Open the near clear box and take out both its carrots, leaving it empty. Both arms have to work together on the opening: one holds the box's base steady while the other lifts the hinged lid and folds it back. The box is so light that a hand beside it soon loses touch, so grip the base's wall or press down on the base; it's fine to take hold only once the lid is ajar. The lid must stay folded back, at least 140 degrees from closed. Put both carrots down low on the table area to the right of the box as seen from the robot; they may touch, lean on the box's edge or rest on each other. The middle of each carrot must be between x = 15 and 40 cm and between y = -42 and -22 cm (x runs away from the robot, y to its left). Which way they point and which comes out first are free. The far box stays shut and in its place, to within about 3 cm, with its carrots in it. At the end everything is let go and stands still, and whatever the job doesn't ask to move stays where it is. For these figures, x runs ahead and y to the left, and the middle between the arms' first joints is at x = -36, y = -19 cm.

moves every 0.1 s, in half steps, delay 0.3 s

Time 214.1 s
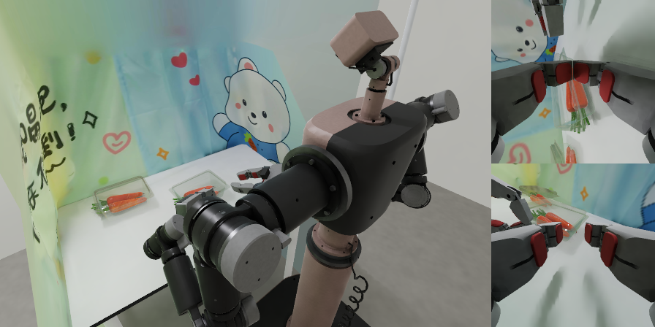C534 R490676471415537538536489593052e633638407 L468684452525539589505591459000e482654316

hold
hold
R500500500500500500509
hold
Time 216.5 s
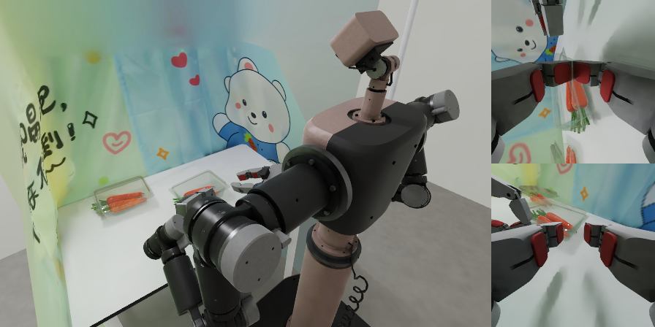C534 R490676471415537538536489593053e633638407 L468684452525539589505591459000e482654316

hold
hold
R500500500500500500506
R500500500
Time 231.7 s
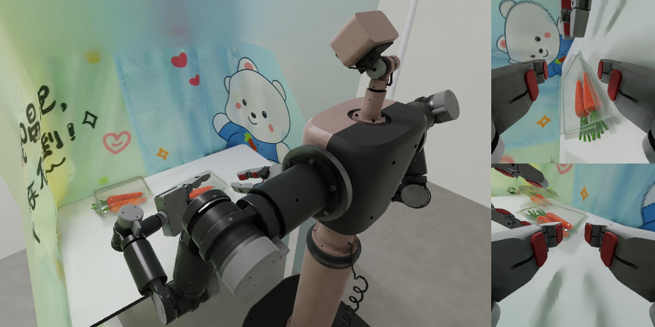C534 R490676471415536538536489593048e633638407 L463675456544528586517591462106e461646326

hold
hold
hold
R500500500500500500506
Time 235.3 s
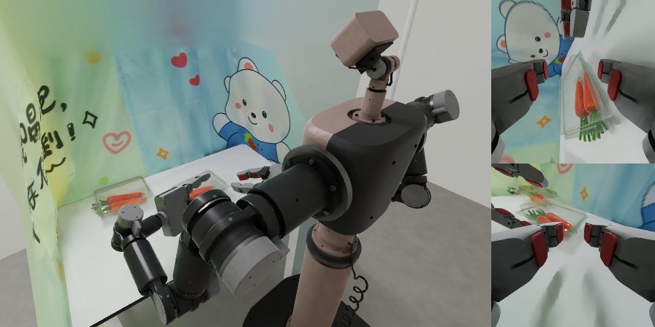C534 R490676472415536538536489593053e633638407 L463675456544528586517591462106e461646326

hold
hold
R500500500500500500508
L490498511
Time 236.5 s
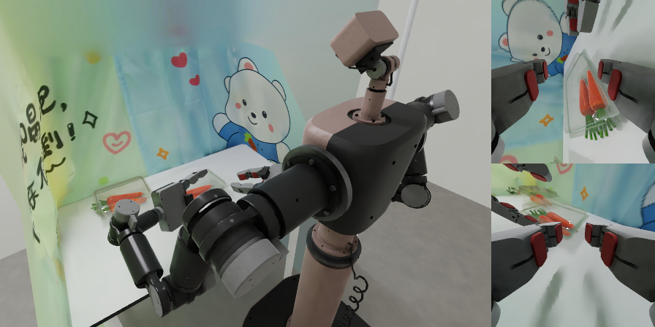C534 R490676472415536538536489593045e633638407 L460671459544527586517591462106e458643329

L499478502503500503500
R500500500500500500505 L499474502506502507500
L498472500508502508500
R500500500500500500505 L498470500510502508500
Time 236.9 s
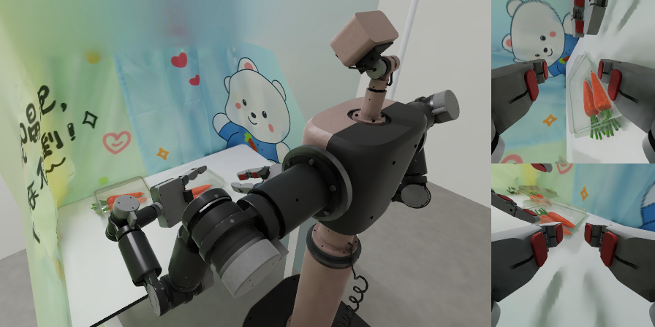C534 R490676472415536538536489593051e633638407 L460667459544527586517591463106e457643329

L497468503511502510500
L495466505511502510500
R500500500500500500508 L495466505511502510500
L494466508511502510500
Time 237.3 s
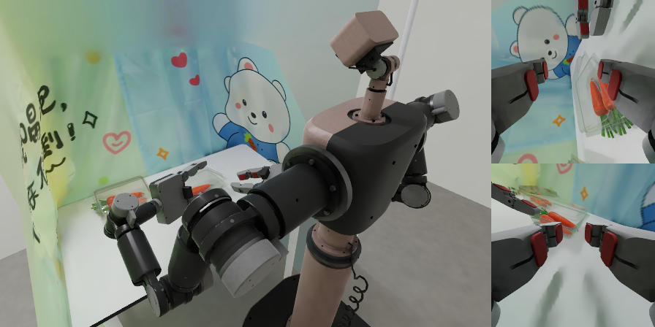C534 R490676472415536538536489593044e633638407 L459661460543524587510595469106e457643329

L492466508511502510500
R500500502500500500506 L492468508511502510500
L492470510510502508500
R500500500500500500505 L493484506505500505500
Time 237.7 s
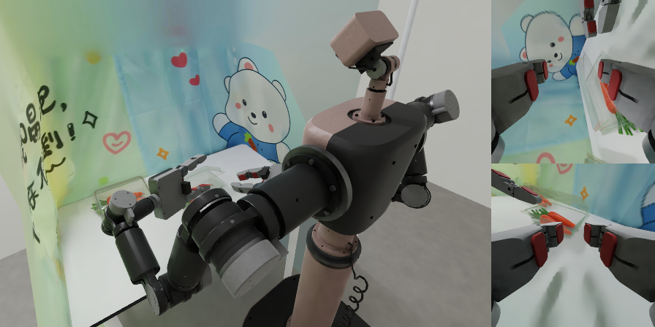C534 R490676472415536538536489593050e633638407 L458654461543521588503597476106e456642329

L497496503
hold
R500500500500500500508
hold
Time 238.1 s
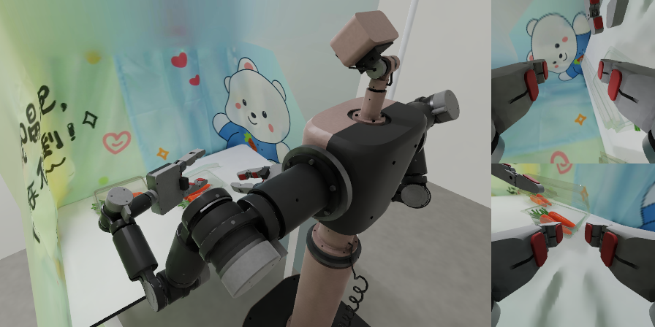C534 R490676472415536538536489593044e633638407 L457649462543518588498598481106e455641330

hold
R500498500500500500505
hold
R500500500500500500505
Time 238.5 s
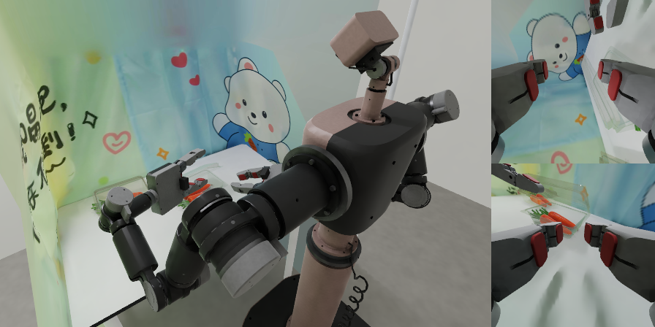C534 R490676472415536538536489593051e633638407 L457649462543518588498598481106e455641330

hold
hold
R500500500500500500508
hold
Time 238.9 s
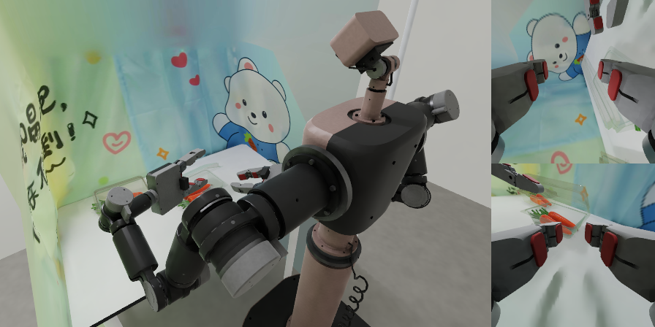C534 R490676472415536538536489593048e633638407 L457649462543518588498598481106e455641330

hold
R500500500500500500505
hold
R500500500500500500505
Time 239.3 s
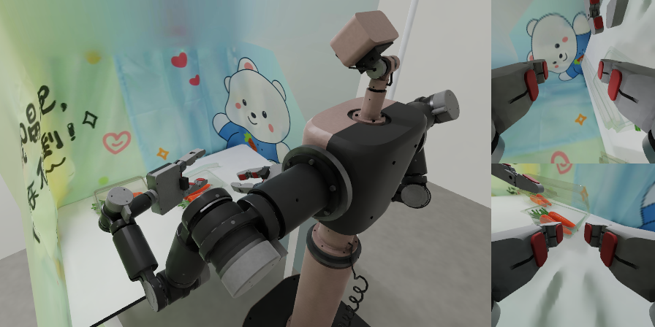C534 R490676472415536538536489593053e633638407 L457649462543518588498598481106e455641330

hold
hold
R500500500500500500508
hold
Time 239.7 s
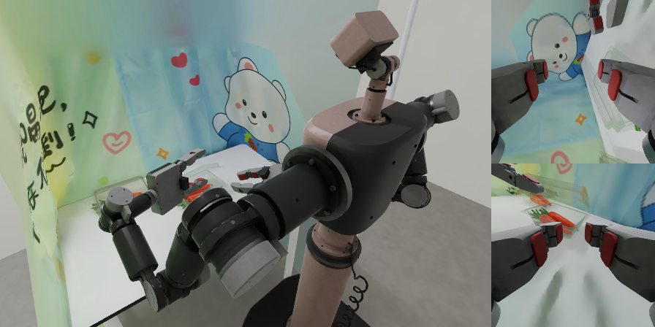C534 R490676472415536538536489593048e633638407 L457649462543518588498598481106e455641330

hold
hold
hold
R500500500500500500506
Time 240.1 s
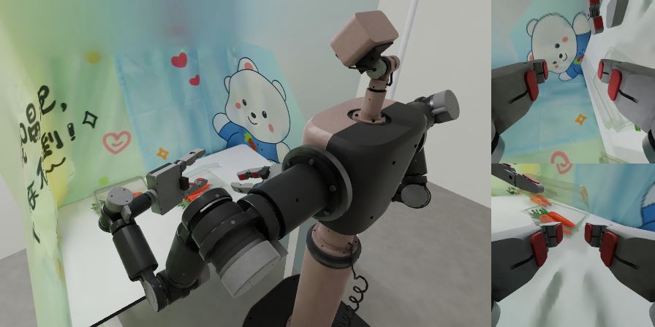C534 R490676472415536538536489593051e633638407 L457649462543518588498598481106e455641330

hold
hold
R500500500500500500509
hold
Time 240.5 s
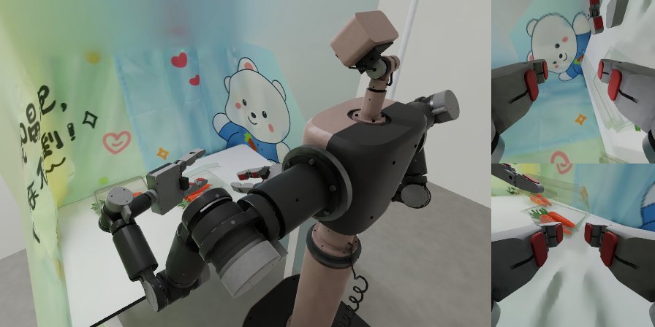C534 R490676472415536538536489593044e633638407 L457649462543518588498598481106e455641330

hold
R500500500500500500505
hold
R500500500500500500505
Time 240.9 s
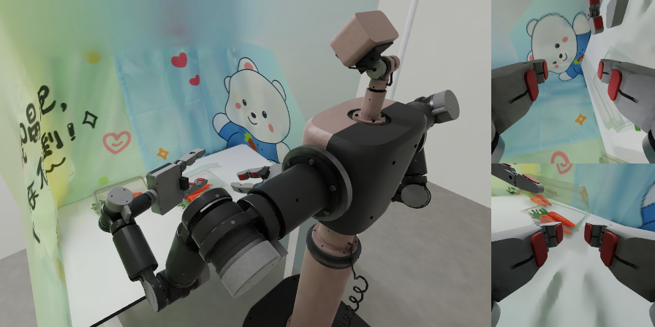C534 R490676472415536538536489593053e633638407 L457649462543518588498598481106e455641330

hold
hold
R500500500500500500508
hold
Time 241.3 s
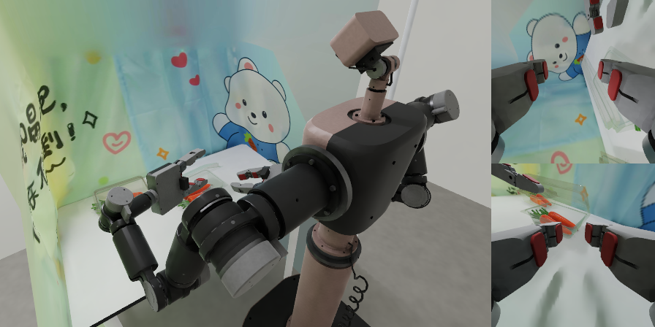C534 R490676472415536538536489593044e633638407 L457649462543518588498598481106e455641330

hold
R500500500500500500506
hold
R500500500500500500505
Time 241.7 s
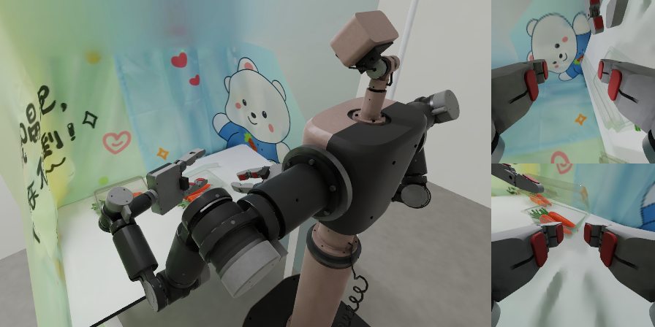C534 R490676472415536538536489593050e633638407 L457649462543518588498598481106e455641330

hold
hold
R500500500500500500507
hold
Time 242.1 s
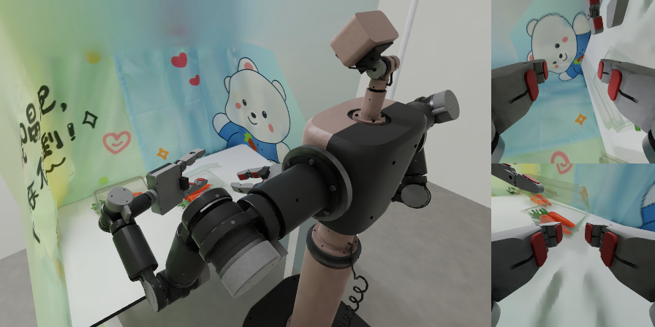C534 R490676472415536538536489593044e633638407 L457649462543518588498598481106e455641330

hold
R500500500500500500506
hold
R500500500500500500505
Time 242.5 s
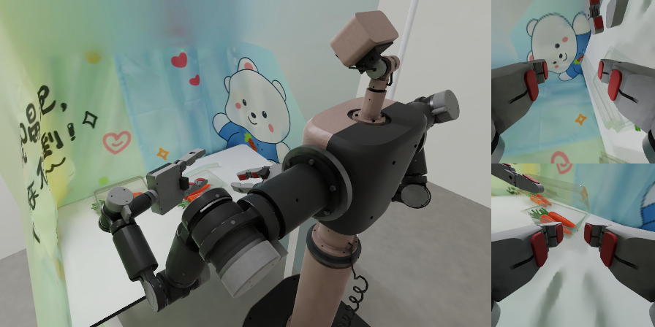C534 R490676472415536538536489593052e633638407 L457649462543518588498598481106e455641330

hold
hold
R500500500500500500507
hold
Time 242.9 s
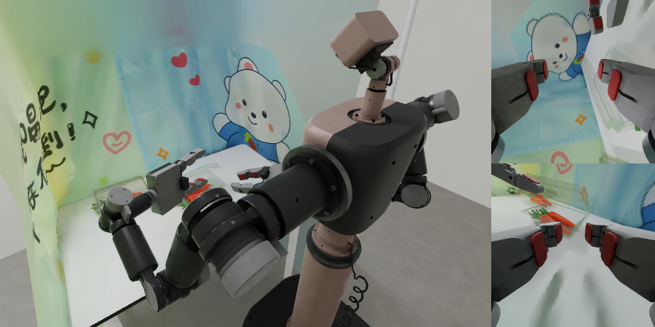C534 R490676472415536538536489593048e633638407 L457649462543518588498598481106e455641330

hold
R500500500500500500508
hold
hold
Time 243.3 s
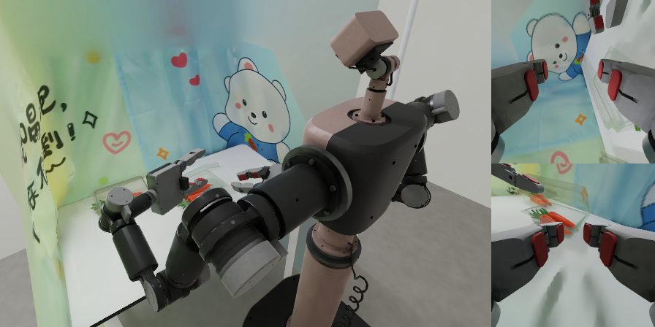C534 R490676472415536538536489593049e633638407 L457649462543518588498598481106e455641330

R500500500500500500507
hold
hold
hold
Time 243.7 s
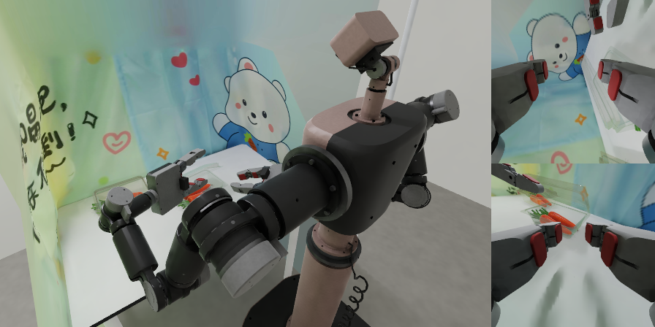C534 R490676472415536538536489593046e633638407 L457649462543518588498598481106e455641330

hold
R500500500500500500507
hold
hold
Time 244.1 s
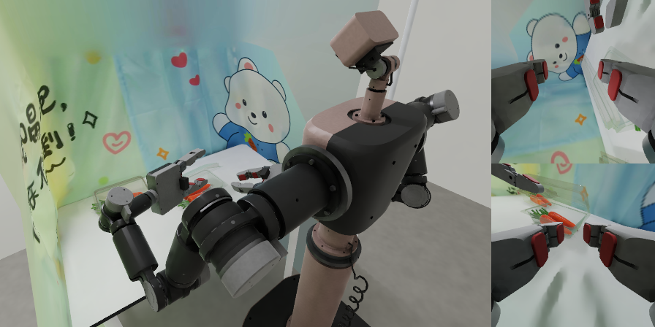C534 R490676472415536538536489593049e633638407 L457649462543518588498598481106e455641330

R500500500500500500507
hold
hold
R500500500500500500505
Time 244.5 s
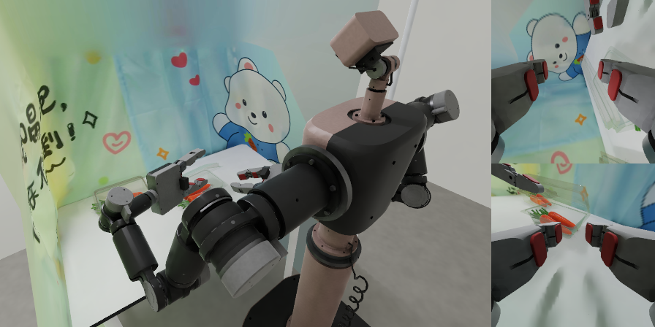C534 R490676472415536538536489593047e633638407 L457649462543518588498598481106e455641330

hold
R500500500500500500506
hold
hold
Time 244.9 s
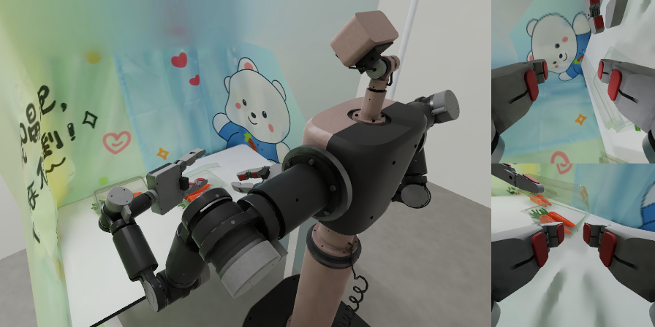C534 R490676472415536538536489593053e633638407 L457649462543518588498598481106e455641330

R500500500500500500509
hold
hold
hold
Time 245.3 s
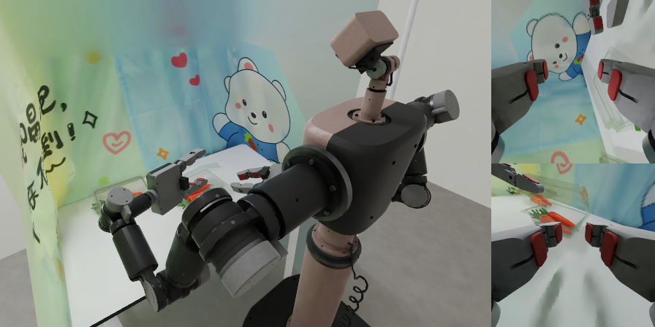C534 R490676472415536538536489593049e633638407 L457649462543518588498598481106e455641330

R481498505
R459498510500496500507
R444496516
R438494517500496500500
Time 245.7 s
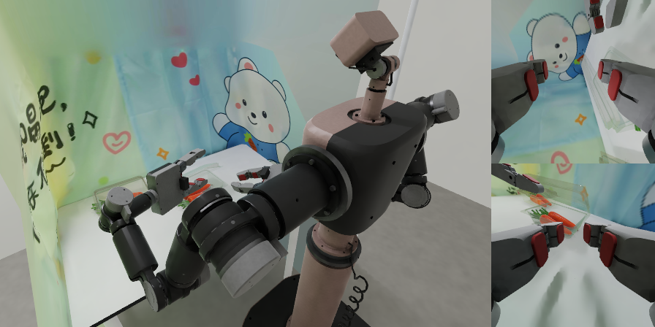C534 R489676472415537538536489593053e631638408 L457649462543518588498598481106e455641330

R438494515498494500508
R438496517
R446502515500496500500
R453506511e469514551
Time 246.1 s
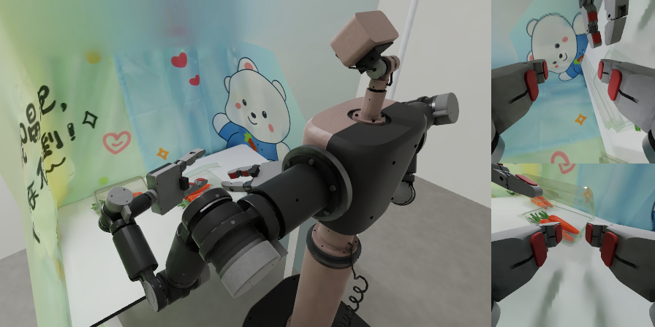C534 R476676475414537534532489594047e621639414 L457649462543518588498598481106e455641330

R469514509e485518547
R483520506504498499507
R492522502
R498516500
